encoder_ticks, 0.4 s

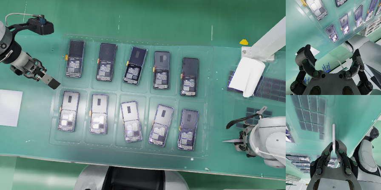R joints 22 -21 -44 -125 139 39 -57, 274 -288 35, 1 -5 -100, -97 -25 1, 7. L joints -16 -21 21 -94 -29 -4 -79, 340 302 151, -24 -38 -89, -30 -85 44, 119. Camera 234 11 847, 15 3 -99, 17 -98 0
2298,1806,1545,629,3626,2487,1402,7,1871,1807,2286,975,1717,2004,1145,119

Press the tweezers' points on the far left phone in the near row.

2278,1792,1542,641,3602,2473,1419,0,1820,1798,2351,975,1699,1994,1161,120
